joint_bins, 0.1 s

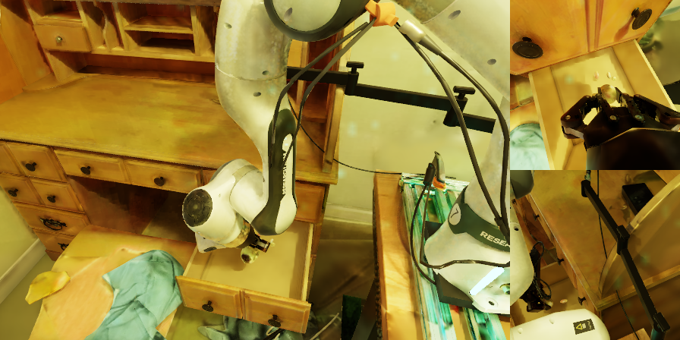R joints -3 58 -2 -116 -63 147 -14, 422 -120 -177, -19 -51 -84, -95 32 3, 31. Camera 282 418 509, 20 -77 -61, -97 -25 0

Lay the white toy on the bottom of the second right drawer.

128 134 128 133 128 128 129 0
